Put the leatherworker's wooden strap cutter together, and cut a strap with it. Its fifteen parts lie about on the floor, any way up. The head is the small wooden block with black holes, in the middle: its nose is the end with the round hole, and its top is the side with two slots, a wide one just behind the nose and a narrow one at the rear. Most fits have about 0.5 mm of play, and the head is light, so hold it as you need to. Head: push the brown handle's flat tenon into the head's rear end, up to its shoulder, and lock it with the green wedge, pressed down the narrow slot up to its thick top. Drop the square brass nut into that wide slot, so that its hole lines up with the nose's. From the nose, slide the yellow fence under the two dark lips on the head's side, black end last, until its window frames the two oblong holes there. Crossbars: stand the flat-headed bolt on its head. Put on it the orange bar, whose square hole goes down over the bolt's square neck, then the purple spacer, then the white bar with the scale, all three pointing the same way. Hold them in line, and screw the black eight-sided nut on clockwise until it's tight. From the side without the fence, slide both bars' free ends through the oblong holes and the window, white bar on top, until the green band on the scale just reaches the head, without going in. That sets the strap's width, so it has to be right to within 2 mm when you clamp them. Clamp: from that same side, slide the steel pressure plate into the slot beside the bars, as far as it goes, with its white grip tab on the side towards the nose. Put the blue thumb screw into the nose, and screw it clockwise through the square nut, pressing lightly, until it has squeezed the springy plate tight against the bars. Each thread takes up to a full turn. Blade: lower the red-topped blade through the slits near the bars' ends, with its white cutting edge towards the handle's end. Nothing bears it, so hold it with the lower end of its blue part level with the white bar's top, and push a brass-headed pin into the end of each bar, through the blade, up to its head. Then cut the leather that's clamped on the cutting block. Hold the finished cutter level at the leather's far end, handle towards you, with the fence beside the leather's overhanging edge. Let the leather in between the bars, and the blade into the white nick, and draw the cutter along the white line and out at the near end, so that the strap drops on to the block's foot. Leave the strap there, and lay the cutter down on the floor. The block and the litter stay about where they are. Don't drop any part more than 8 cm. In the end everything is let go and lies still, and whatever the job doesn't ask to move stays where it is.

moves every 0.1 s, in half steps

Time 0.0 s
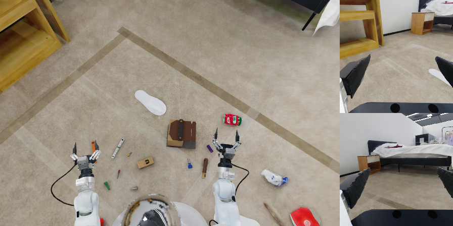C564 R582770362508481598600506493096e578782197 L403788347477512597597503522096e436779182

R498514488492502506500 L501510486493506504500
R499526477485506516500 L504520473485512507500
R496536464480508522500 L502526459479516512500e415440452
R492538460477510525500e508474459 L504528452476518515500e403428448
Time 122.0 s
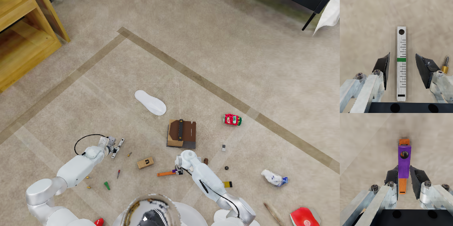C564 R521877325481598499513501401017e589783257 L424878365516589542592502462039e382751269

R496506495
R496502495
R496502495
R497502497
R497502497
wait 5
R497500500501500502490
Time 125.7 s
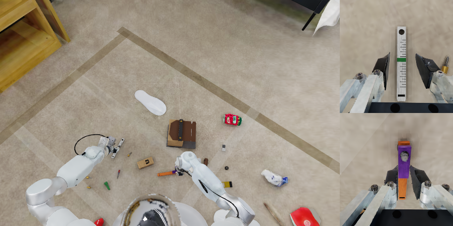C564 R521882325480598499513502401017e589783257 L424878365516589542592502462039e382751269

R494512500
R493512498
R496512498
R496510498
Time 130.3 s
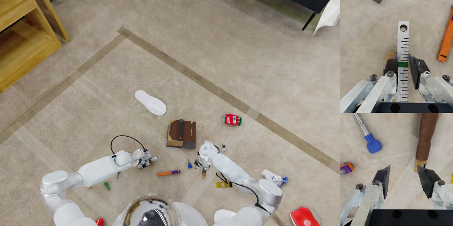C564 R559875326496599488598501481041e613755274 L482875340539589522547501412017e391754280

R521498506502486499500e511468519 L540496482500514500490
R525498508503478500500e514460525 L549498477501518502490
R542496509503474497500 L568496469500522500490
R529498507503486497500 L540498479500514500490
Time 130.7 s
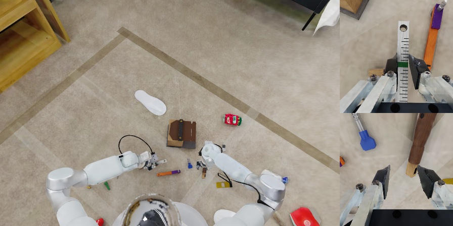C564 R563875326497599488600503494041e614749277 L492874336541589518537502407017e395755283

R528496508503484497500 L537498482500512500490
R525498508502478499500e502442543 L550500476500518500490
R536496509503474497500 L569496470500524500490
R530496511503484497500 L537498485501514502490
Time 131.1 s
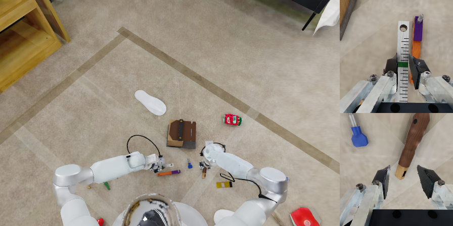C564 R568875327499599490600502509041e615740284 L503873330544589512524501403017e401756288

R531498505502480499500e497456531 L525512489501508502490
R538498507503468497500e493446538 L531526484498512501490
R552496511505462496500 L528518487500510500490
R547498510504460499500 L504510499
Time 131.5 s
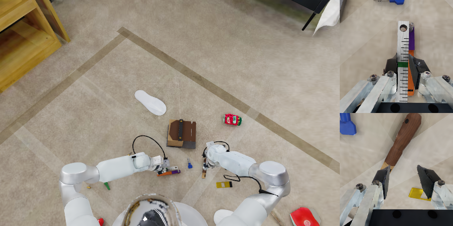C564 R575875328501600491595502533041e614732289 L509876328544589509517502402017e405757290

R548498507503462500500e497462518 L490506503
R549498508502464499500e493460522 L493504501
R550498513503462497500 L493504501
R544498512503462500500 L493504501
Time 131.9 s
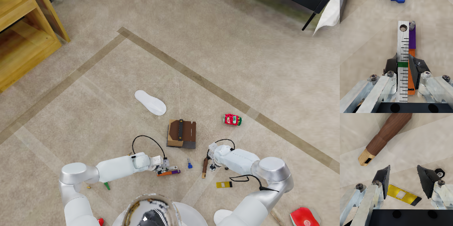C564 R585876329503600493582502558041e614726292 L508876328544589510518502402017e405757290

R545500506503462503500 L496502501
R547498510504462502500e488466520 Le502490509
R551498507503464500500e485466523 Le503490510
R547498510502462499500
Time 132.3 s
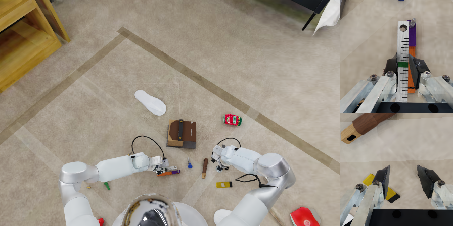C564 R594876329502600495562502578041e613721295 L507876328544589510518502402017e405756291

R546498511503462500500
R543498511503464500500
R529498507503478500500
R522498507501482502500
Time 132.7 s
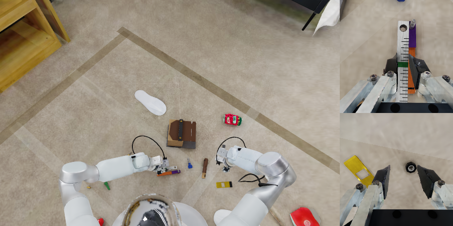C564 R601877330503600497546501589041e612719296 L508876328544589510518502402017e405756291

R519498507501480502500
R523498509503482500500
R516498507501484502500
R515498505500486500500 Le503490510
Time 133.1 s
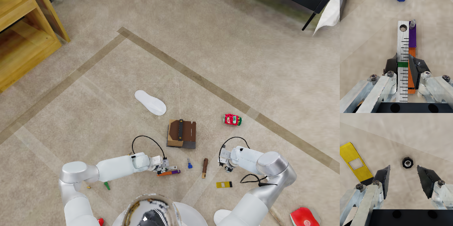C564 R605877330502600497532502595041e612718296 L508876328544589510518502402017e405756291

R515498508501486502500 Le503490510
R512498508501486502500
R516498507503486500500
R508498506501492502500
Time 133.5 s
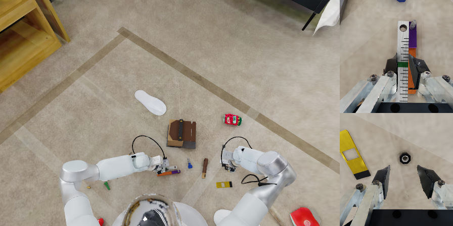C564 R608877331502600498523502597041e612718296 L508876328544589510518502402017e406755292

R502496506
R500496506
R495498504
R495498504
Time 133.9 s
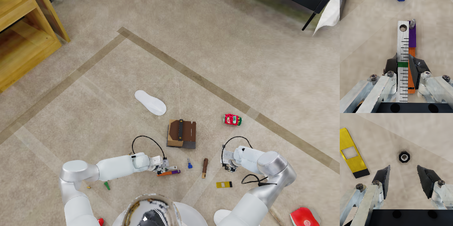C564 R609877331502600498523502597041e612718296 L508876328544589510518502402017e406755292

R495498504
R497498503
hold
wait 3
L512500490
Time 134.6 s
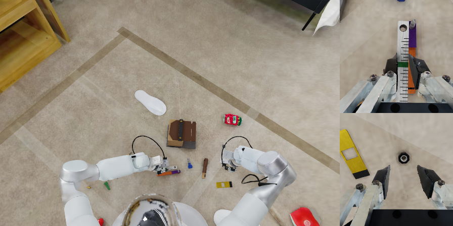C564 R608877332501600498523501597041e612718296 L508876328544589510518503402017e406755292

L523498483499498498490
L527498477
L518498484
L514500488
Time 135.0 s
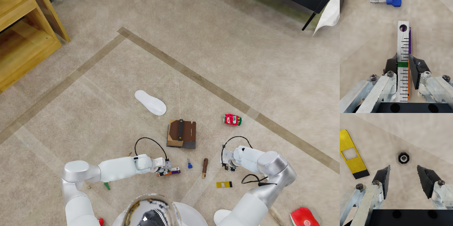C564 R608877332501600498523501597041e612718296 L512876326544589510519502402017e407756292

L514502488
L515504484
L514504488
L506508492
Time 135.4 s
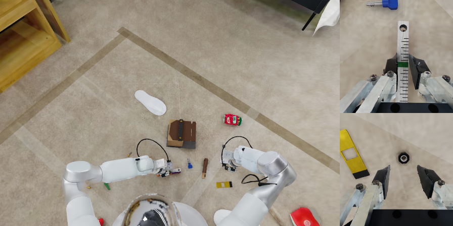C564 R608877332501600498523501597041e612718296 L514877324544589510518502402017e408757292

L502512496
L499512498e505496506
L499508498e504494507
hold
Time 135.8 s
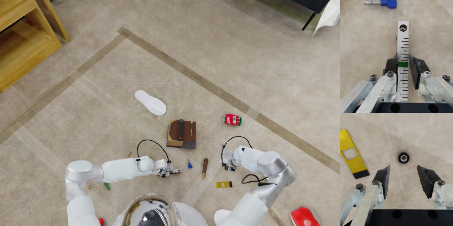C564 R608877332501600498523501597041e612718296 L514878324545589510519501402017e410757293

hold
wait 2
L499506498
L499510498
L496514498
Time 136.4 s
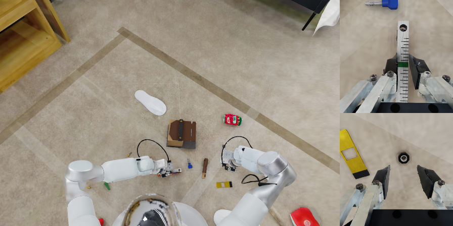C564 R608877332501600498523501597041e612718296 L515879324545589510519502402017e410757293

L495516497
L493518495
L493518495
L493514495
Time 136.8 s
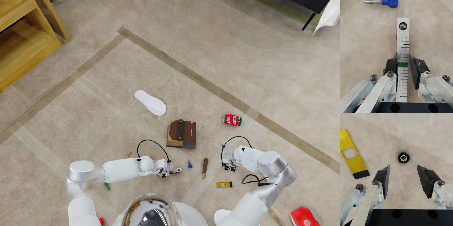C564 R608877332501600498523501597041e612718296 L515881325545589510519502402017e411758293

L493510495
L493508495
L493508495
L493508495
L493508495
L493508495
L493508495
L493508495
L493508495
L493508495
L493508495
L493508495
L495504497498500507490
L495500497498500513490
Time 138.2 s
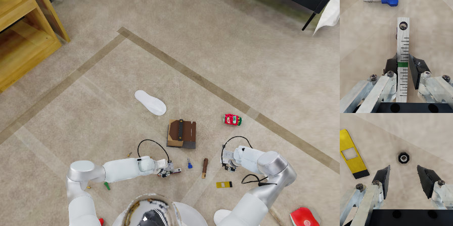C564 R608877332501600498523501597041e612718296 L515881324543590510519502402017e412758294

L496496498497502518490
L497492500497502518490
L503488500497502515490
L506486500499502514490e530474532
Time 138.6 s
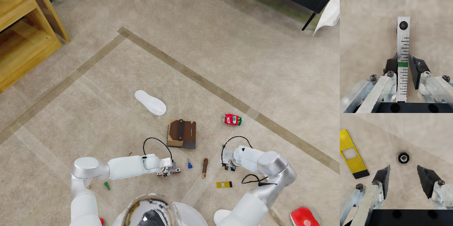C564 R608877332501600498523501597041e612718296 L513880324531595507518502402017e416756297

L510482502498502513490e534468537
L505484503499504514490
L504492502499502508490
L506496500
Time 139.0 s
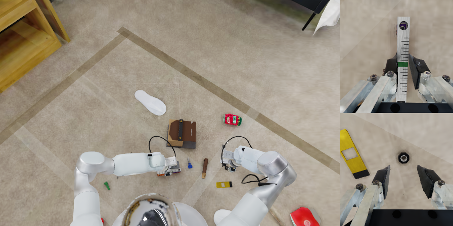C564 R608877332501600498523501597041e612718296 L514877325524597506516502401017e422752302

hold
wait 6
L501498502500500503490
L498498501498500507490
L504498502499500508490
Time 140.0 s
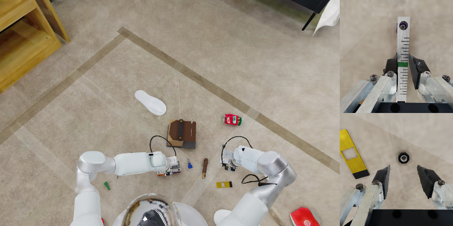C564 R608877332501600498523501597041e612718296 L513877325520598505517502401017e423751303

L501500502499500508490e533472527
L500500500498500510490e537464531
L492502506500504513490
L494504502501502507490
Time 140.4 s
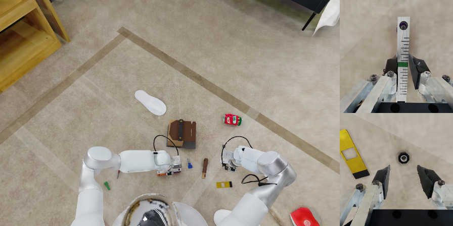C564 R608877332501600498523501597041e612718296 L513877325515599504516502401017e429747307

hold
L496502498e504492505
L496502498e504492505
hold
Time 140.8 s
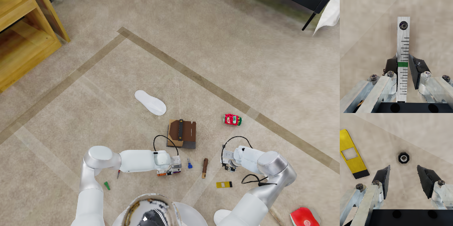C564 R608877332501600498523501597041e612718296 L513877325514599504516502401017e430747308

hold
hold
L502502496
L502502496
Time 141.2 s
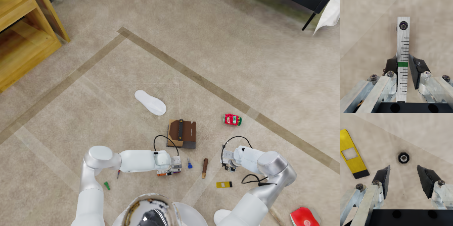C564 R608877332501600498523501597041e612718296 L513877325514599504516502401017e430746308

Le511486509
Le509486508
L495500504
L497500503
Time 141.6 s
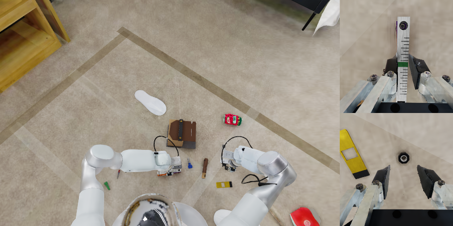C564 R608877332501600498523501597041e612718296 L513877324514599504516502401017e431745309

hold
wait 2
L498500501
L498502504
hold
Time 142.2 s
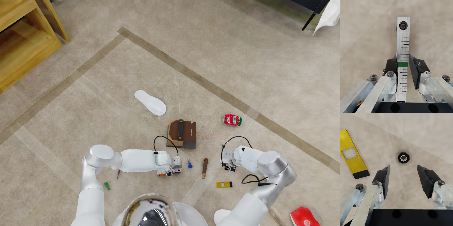C564 R608877332501600498523501597041e612718296 L513877324514599504516502401017e431745309

Le509488508
Le509488508
hold
hold
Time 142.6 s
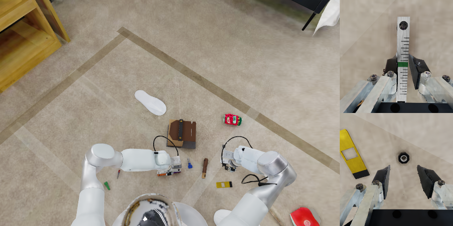C564 R608877332501600498523501597041e612718296 L513877325514599504516502401017e432744310

hold
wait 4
L500504497
L500506497500500497490
L500508497
